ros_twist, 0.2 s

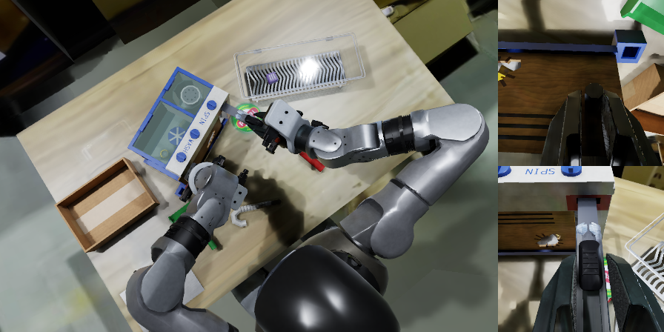R 269 -172 150, 86 18 -48, 21 -98 0, 21. L 298 -15 93, 42 6 -90, -21 98 -3, 12. Camera 149 -13 835, 10 -12 -99, -76 -65 0

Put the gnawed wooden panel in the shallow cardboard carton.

right_twist: {linear: {x: 0.000, y: 0.000, z: 0.000}, angular: {x: 0.00, y: 0.00, z: 0.00}}
right_gripper: {position: 0.000}
left_twist: {linear: {x: 0.000, y: 0.005, z: 0.000}, angular: {x: 0.00, y: 0.00, z: 0.00}}
left_gripper: {position: 0.009}
